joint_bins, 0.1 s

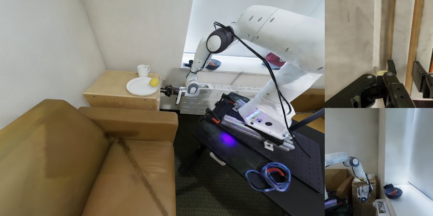R joints -1 80 -9 -94 133 88 -81, 647 99 126, 71 71 0, 1 0 100, 28. Camera 95 635 674, 49 -50 -72, -67 -74 6

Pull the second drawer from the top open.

128 129 128 129 128 128 128 79
